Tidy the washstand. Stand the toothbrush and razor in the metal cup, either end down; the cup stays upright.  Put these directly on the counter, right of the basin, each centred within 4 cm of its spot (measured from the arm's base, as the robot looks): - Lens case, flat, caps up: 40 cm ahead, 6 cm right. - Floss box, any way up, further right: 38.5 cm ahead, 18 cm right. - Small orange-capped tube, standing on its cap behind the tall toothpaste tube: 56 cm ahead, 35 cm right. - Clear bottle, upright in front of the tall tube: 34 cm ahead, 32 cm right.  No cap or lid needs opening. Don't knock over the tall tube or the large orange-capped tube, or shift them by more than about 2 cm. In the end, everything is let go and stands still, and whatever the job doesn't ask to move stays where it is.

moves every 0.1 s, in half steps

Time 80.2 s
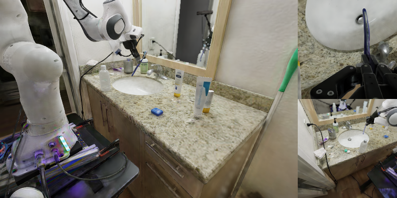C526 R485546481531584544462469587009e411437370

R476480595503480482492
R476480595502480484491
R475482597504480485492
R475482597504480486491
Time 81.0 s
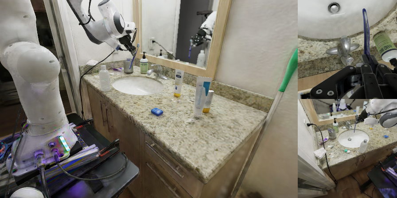C526 R475539508533578553439474575009e417439382

R474480601502480486492
R472480600502480486492
R472480600500480485492
R471480600500482485492
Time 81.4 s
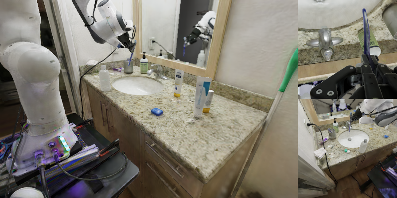C526 R471536522532575558430477567009e421442388

R471482600498482485492
R469482599498482485492
R470482602496482484492
R471480600496482484492
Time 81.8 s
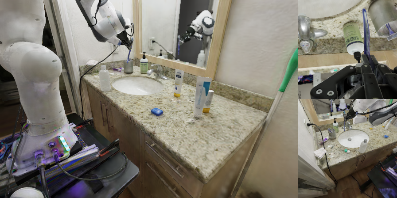C526 R465533535530573562423481561009e424445395

R472480600495482482492
R472480602495482482492
R472482600495482482492
R476486595495484482492
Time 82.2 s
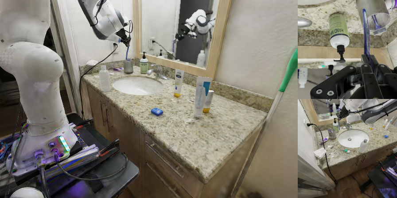C526 R461530549529572563417485554009e426448402

R480488590497484482491
R484490583497486482492
R486492573496486484491
R487494563496488484491
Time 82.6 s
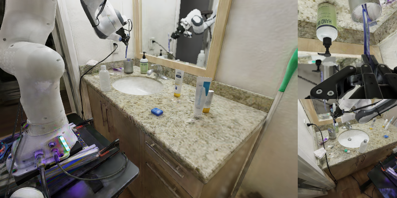C526 R458529558528571565414489550009e428452408

R490498553496488484491
R492502543494488484491
R496504536494490484491
R497504532495490486492
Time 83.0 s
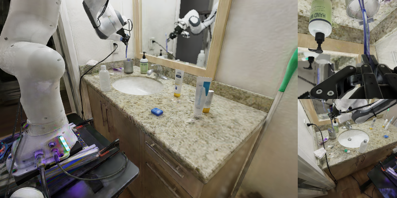C526 R457530564527570566411492545009e429456413

R496504530495490486491
R495504528495490486491
R495504528496490484491
R494502521495492486491
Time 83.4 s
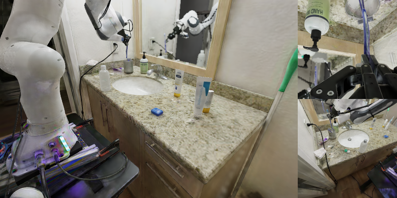C526 R456531567526570567409495542009e430458415

R495500517497494489491
R497496512497496489491
R496496507496498491491
R496494507496498491492
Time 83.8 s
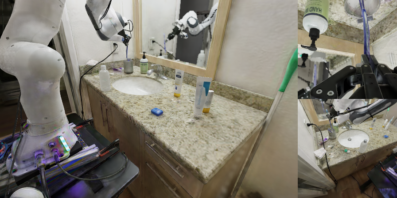C526 R456531568526570567409495541009e431459416

R496496505496498491491
R496496505496498491492
R496498505496498491491
R496498505496498491491
R496498505496498491491
R496496505496498491491
R496496505496498491491
R496496505498498493491
R499498504498498493491
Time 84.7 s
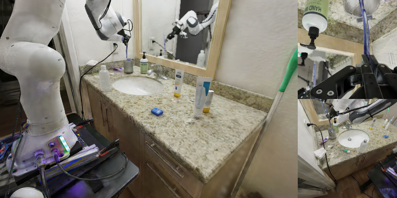C526 R456531569527570567409497540009e430459416

R499498502498498493491
R499498502498498493491
R499528502498500493491
R498558499498500493491
R496584499
R492596500
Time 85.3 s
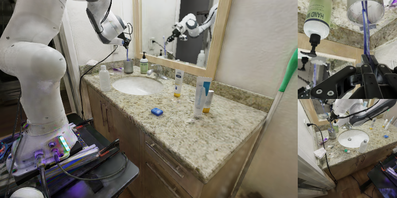C526 R456539568529570565409500540009e430461419

R489594501
R490584499
R491562502
R491546502
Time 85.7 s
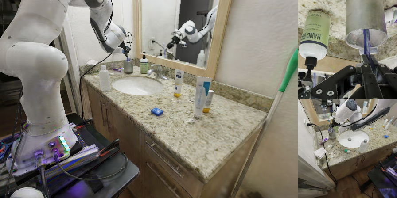C526 R456553568529571564408501540009e430465423

R493534504
R493526504
R494518507
R494514507
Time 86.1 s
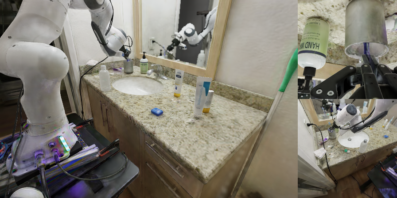C526 R455558567529571564409501541009e429467425

R496512507
R496512507
R496512507
R494512507
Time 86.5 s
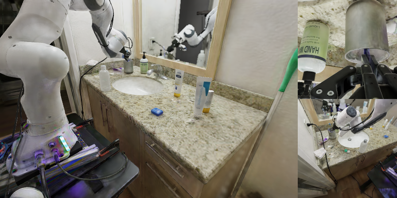C526 R456561567529571564409501541009e429468426

R494512507
R494508507
R494504507
R494498507504498501514
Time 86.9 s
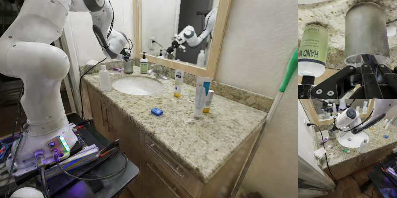C526 R455562567529571564409501541009e428469427

R494496507504498501512
R494494507504498501512
R495496505
R495496505
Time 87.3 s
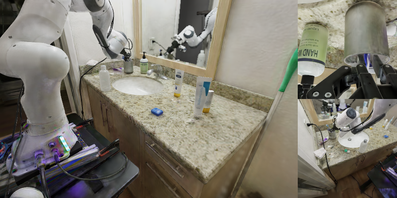C526 R455562568529570565409501541021e428469427

R495498505
R495498505
R495498505
R495496505
R495496505
R497498503
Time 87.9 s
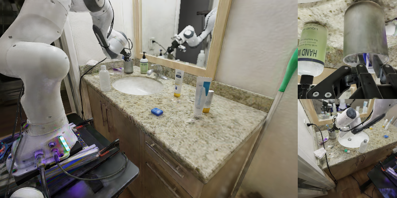C526 R455562568529570565408500540021e428469427

R497498503
hold
hold
hold
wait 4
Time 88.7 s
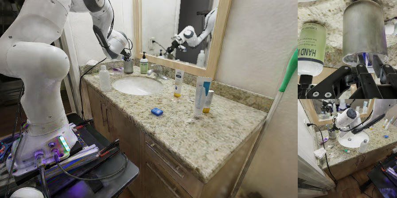C526 R455562568528570566408500540021e428470427

hold
hold
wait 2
R496486484
R490470470
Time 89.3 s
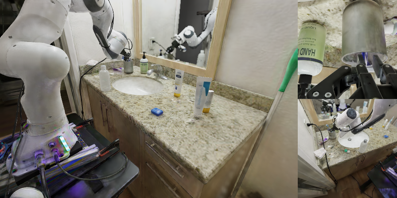C526 R455562568528570566408500540021e428470427

R484456454498502501500
R480444438
R477446419493502502505
R474454406493504504505
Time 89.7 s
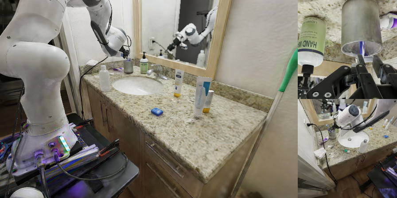C526 R453555565528569567408499539024e427464423

R474464398490504506500
R473470393490504508500
R472474382488504507505
R472476374488504507505
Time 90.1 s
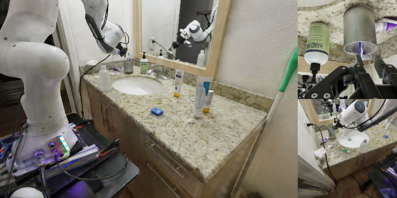C526 R450551555527571566409497540029e425456415

R472476368486502506500
R471478363484502506505
R470480361482500505505
R470482359482500503500
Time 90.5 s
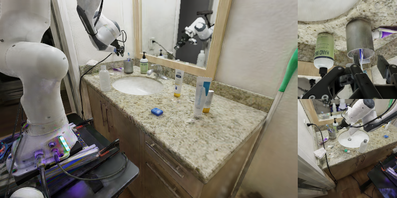C526 R446547542524574562409494542036e422449405

R473486364481500503506
R475490371479500502506
R478492376479500502505
R479494378477500502500
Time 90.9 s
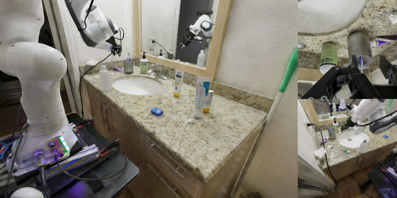C526 R443545531521578559410493543042e419444395

R481496379475500501506
R481496379473500501506
R481496379472498503506
R479496380472498503500
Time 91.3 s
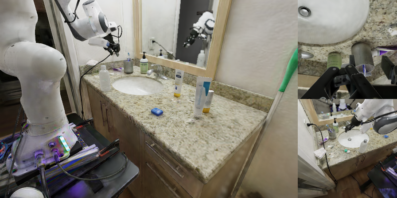C526 R441542519519584551411494545049e413440385

R475496373469498506506
R468496367467498507506
R467494362466496511505
R466494360466496511500
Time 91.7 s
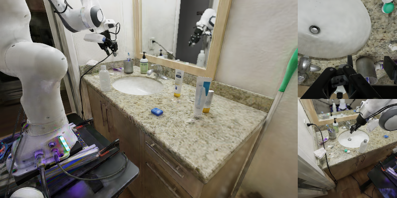C526 R439541507517590541412495547055e408438376

R466496360468496512500
R463498363470496512500
R468502392476494510500
R469508400474494512509
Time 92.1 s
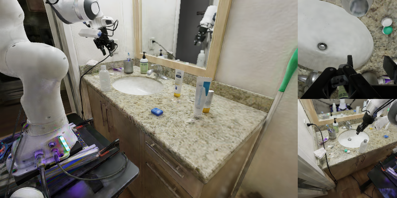C526 R436539492513595528413498548056e404437365

R470514407473494513509
R470518411472494513507
R473516424476494512500
R472518434473494513500
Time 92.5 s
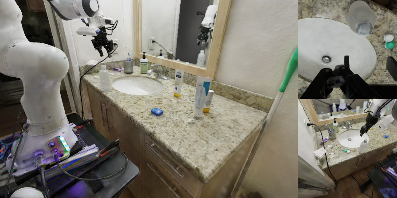C526 R435540484510598518413500549064e404437362

R474520443473494515500
R474520451473494515500
R475520462475494516500
R475522468475494516500
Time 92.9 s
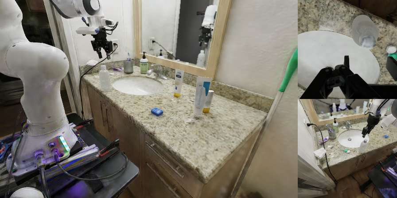C526 R434542478506599508413502550064e404437363

R476526475479494515500
R478528482484494514500
R478522483489494511500
R478516482491494510500
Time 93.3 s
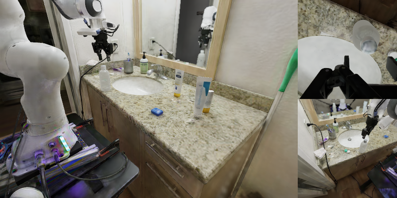C526 R434544478504600503414502550064e405437366

R478510482493494511500
R478506482493494511500
R478506482493492509500
R478506482493492509500
R478506482493492509500
R478506482493492509500
R478506482493494509500
R478506482493494509500
R478506482493494509500
R478506482493494509500
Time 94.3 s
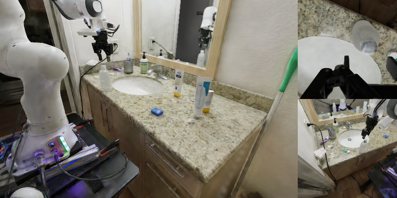C526 R433545478504600503414502550064e405437367

R478506482493494509500
R482504483494494507500
R487502488495496505500
R492500492
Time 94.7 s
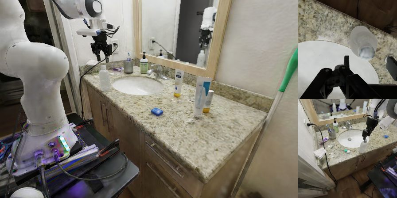C526 R432545476501600501413500549064e405437367

R495500495
R497500497
R497498497
R497498497
R497498497
R497500497
R497500497
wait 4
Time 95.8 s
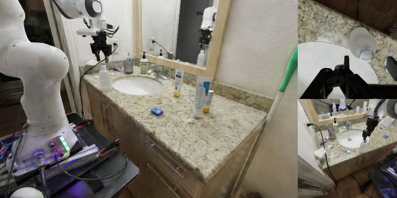C526 R431546476500600500412500548064e405437367

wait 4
R502514501
R500528500
R499538502
R499540502
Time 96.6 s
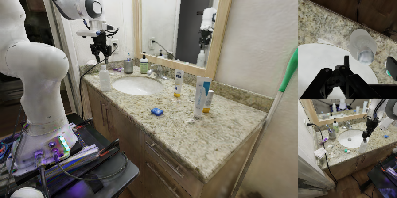C526 R430547475500600498412500548064e406437368

R501540504
R503536505
R503534505
R503532505507500498500
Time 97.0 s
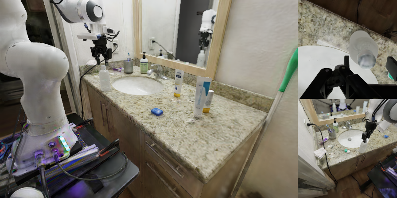C526 R430551475499600498412500548064e406437370

R503528505507500498500
R503526503
R503524503
R503522503
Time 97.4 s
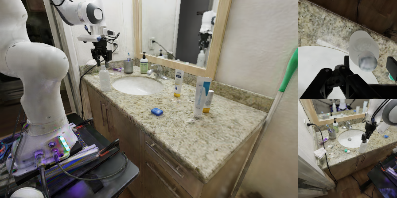C526 R430553475499600498412500548064e407437371

R503518503
R503514503
R503512503
R503512505505500497460
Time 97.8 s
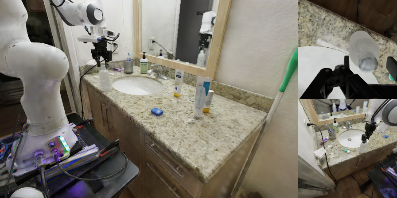C526 R430554475499600498412500548063e407437371

R503512503505500497460
R503512503505500497460
R503512503505500497460
R503512503505500497460
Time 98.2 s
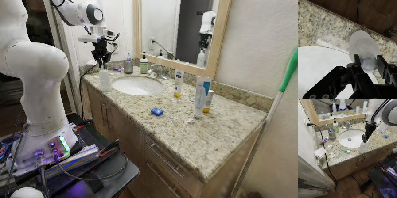C526 R430554476499600498412500548032e407437371

R503512503505500497467
R504512501502500499470
R502512499502500499470
R502512499502500499470
R502512499
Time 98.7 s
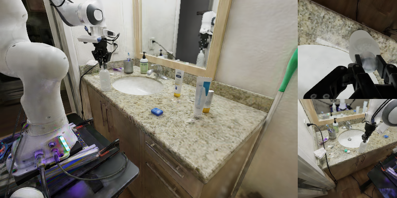C526 R430554476499600500412500548030e407437371

R501512496
R501512496
R501512496
R501512496
R501512496
R501512496
R501512496
R502512494
R502512494
R502512494
R502512494
R511472484500498500490
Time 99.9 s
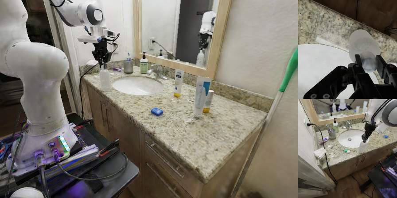C526 R431554477500600500412499548030e407437370

R520434474500496500490
R537428454500494500490
R551428435
R556438424500494500490
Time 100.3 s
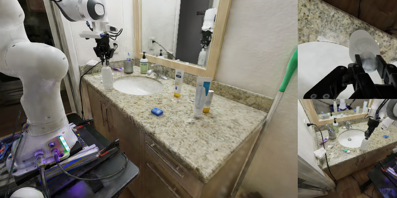C526 R435548473500600501411500546030e405437366

R559456414
R558470410
R558478410498494499490
R560482411498494499490
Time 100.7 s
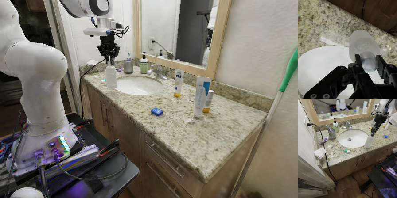C526 R446544462499600501410498544030e403438357

R564484412499494498490
R564484412499494498490
R564484410497494497490
R564484410497492497490
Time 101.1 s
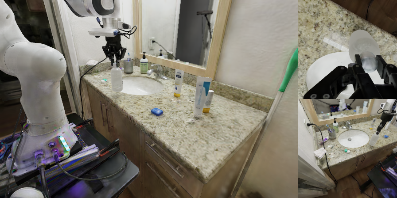C526 R456544451499600501409498542030e401439351

R562484411497492497490
R561484413499492498490
R561484413499494498490
R561484413499494498490
